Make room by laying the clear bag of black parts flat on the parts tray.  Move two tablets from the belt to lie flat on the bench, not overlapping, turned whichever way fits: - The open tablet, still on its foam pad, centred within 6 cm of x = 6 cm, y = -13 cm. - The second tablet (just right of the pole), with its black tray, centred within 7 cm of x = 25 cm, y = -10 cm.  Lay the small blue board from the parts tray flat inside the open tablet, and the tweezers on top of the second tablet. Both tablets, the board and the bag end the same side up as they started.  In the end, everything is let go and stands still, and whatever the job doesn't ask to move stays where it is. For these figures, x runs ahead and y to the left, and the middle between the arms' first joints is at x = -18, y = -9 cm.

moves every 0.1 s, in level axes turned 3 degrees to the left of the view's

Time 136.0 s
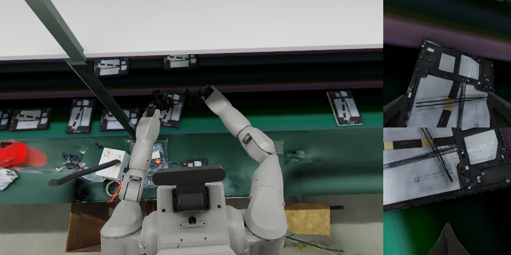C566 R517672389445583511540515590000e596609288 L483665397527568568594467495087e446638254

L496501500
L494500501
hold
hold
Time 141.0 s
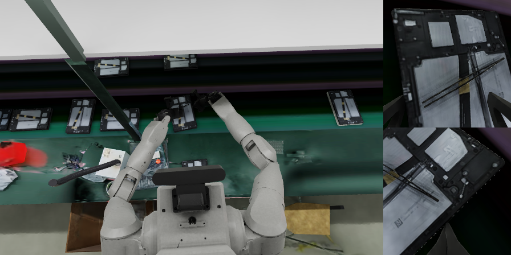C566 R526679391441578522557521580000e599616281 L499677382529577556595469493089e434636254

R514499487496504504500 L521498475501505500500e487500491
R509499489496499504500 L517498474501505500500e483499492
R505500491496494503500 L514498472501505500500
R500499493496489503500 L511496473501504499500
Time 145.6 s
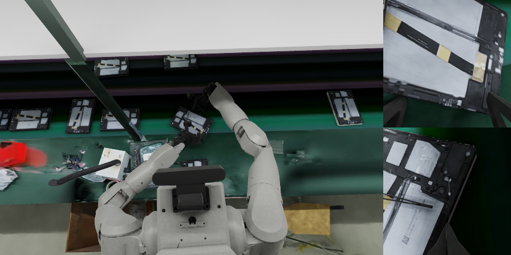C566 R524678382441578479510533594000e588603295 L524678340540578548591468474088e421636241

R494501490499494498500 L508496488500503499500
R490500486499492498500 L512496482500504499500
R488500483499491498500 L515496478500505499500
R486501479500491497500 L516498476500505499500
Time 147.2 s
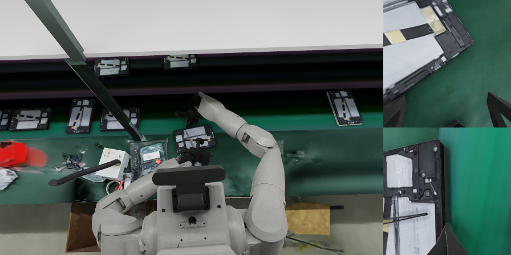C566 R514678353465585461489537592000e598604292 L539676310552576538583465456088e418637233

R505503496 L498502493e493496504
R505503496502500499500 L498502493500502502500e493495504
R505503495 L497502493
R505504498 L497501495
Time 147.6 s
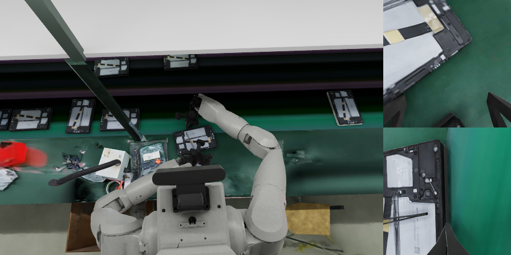C566 R514677350466586461487536592000e600604291 L539676307553576537582466454088e416636234

R505504501 L497502497
R505504502 L497502499
R504504503 L497502500
R504503503 L497502499
R504503502 L497502499
R504503502 L498502499
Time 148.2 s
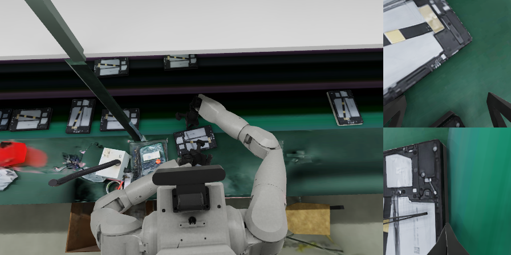C566 R514678350466586462488536592000e600604291 L539676307552577537582466454088e416636234

R503503502 L498502500
R502502501 L499502500
L499502499
L499502500
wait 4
R502500503 L500500497
R504500505 L500499494
R511500509 L501490491503499501500
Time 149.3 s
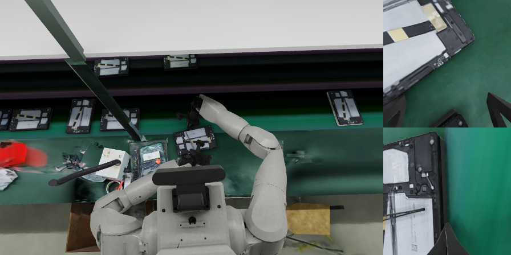C566 R516679351466586462489537592000e601604290 L538676307550577539583469455087e416636233

R516499513 L504479488505498501500
R521498513 L499468494509497502500
R524498513 L496463498510497501500
R520496512 L495470499508498501500
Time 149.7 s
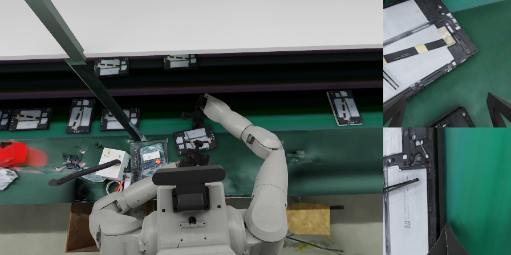C566 R523681352467585460488538592000e603604290 L534667308542575551588480457087e414636232

R517495511 L491475502507498501500e498502488
R516495510 L487474505508497501500e499503485
R515495510 L487476503507497501500
R513495506 L489477499506498502500
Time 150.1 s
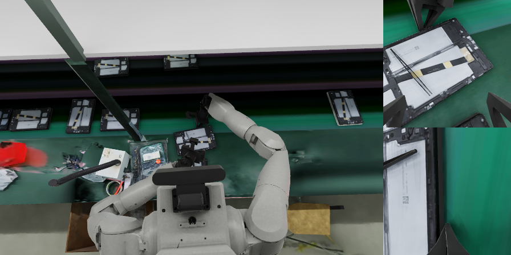C566 R530681353466585460489539592000e607603289 L525657313533569564592491462087e412635228

R509495502 L485475504508498503500
R506495500 L488475505508498501500e501503484
R503494497 L491480504506499501500e506507480
R501495494e511495498 L494487498504499500500
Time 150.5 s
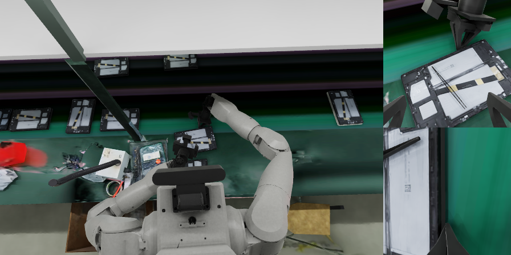C566 R533681351467586462489536592000e611602287 L514648319523562575595503468087e410635224

R501496491e512495497 L509495489500502497500
R502496491 L509495493499502497500e511508486
R501495491 L510497494499502497500e515510484
R500496490 L511498492498502497500
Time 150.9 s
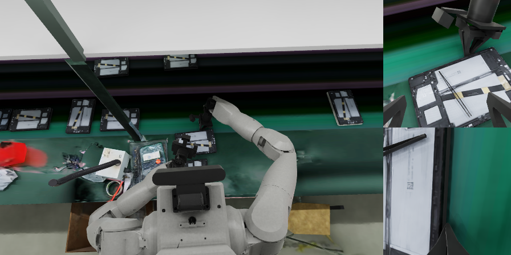C566 R535680347467587462489536593000e615602285 L513647319522561576595504469087e412637221

R499497492 L516501487497504497500
R498497495 L512498492498503497500
R497496503 L507496497e513507486
R496495509 L503497499e514508484
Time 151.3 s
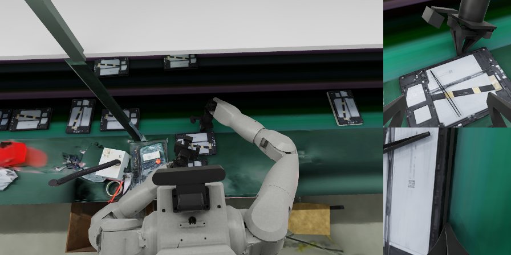C566 R536681345467586462489537592000e617601284 L516646318526561575594502466087e414638219

R495481516 L503501496
R496468523 L505504494
R494469521 L499499502
R499464518503500502515 L497499503e509505488
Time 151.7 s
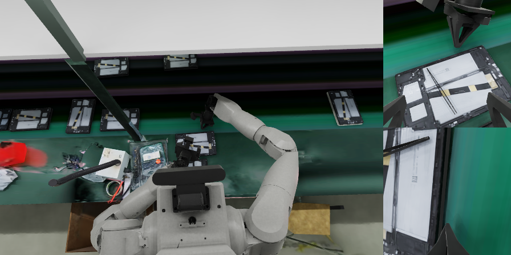C566 R536674348468586460489538592001e617599286 L517647317527562574594501465087e417639216

R506462509502500502515 L498500501e510505487
R509461506502500502512 L501502497
R516465507502501501523 L504502496
R516466508503502501522 L499499502
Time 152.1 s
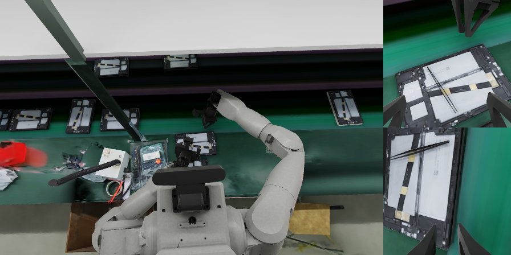C566 R541664347468585459488539591028e623594286 L517648316527563573594500465087e419640213

R512469507503501501513 L498499502e508504491
R508474505e514480502 L499499502e509504490
R506478506e511481503
R503481509503500501500 L503502497
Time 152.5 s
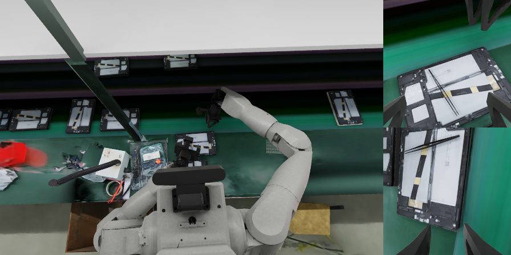C566 R545657346468585459488539591034e628589285 L517647317527562574594500466087e420641212

R501483509503501502510
R501485507502501502510 L498500501
R501485506502500501506
R502485507e505486504 Le506503493
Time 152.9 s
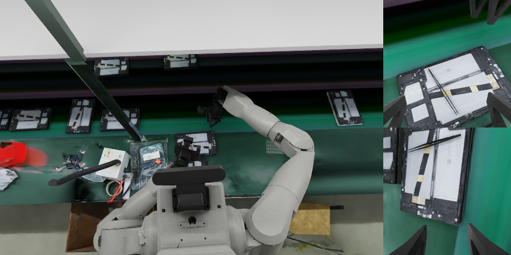C566 R546655346467585459488539591043e630587285 L517647317527562574594501465087e421641211

R501484507e506484504 Le507503493
R501483509503501502500
R500486509503501502500
R498490508503501501500
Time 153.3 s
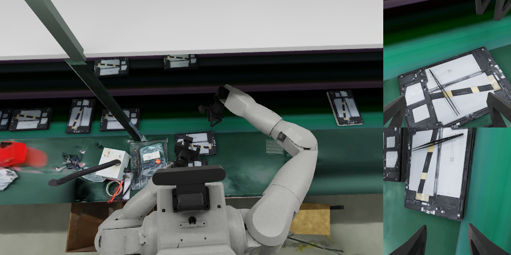C566 R548653346467585459488539591043e632584285 L517647317526562574594501466087e422642210

R497491507
R496491508
R497492508
R497492508
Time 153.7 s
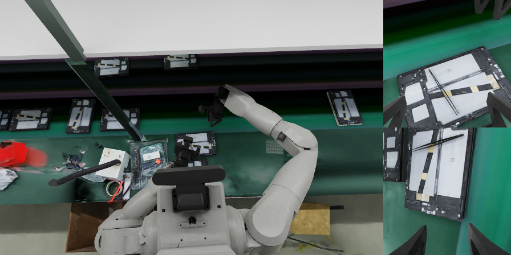C566 R548652346467585459488539591043e632584285 L517647317527562574594500466087e422642210

R497492508
R497493506
R498496504
R498499501
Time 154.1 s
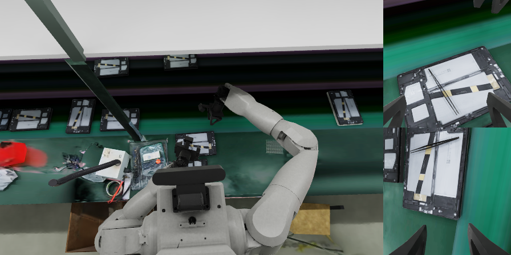C566 R547651348466586461489537592043e632583286 L517647316527562574594500466087e422642210

hold
hold
hold
hold
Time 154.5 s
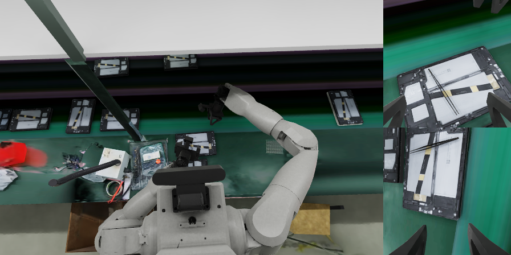C566 R547651348466586461489537592043e632583286 L517647316527562574594500466087e422642210

hold
hold
hold
hold
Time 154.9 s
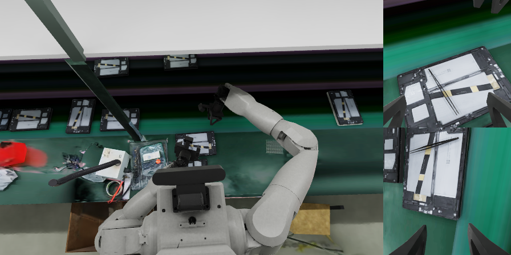C566 R547651348466586461489537592043e632583286 L517647317527562574594500466087e422642210

hold
hold
hold
hold
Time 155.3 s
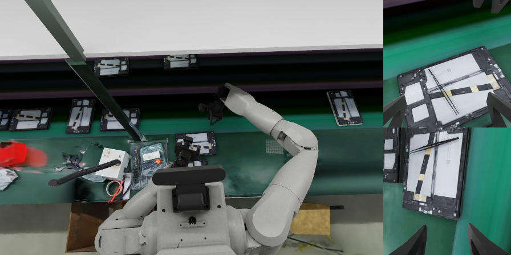C566 R547651348466586461489537592043e632583286 L517647317527562574594500466087e422642210

done
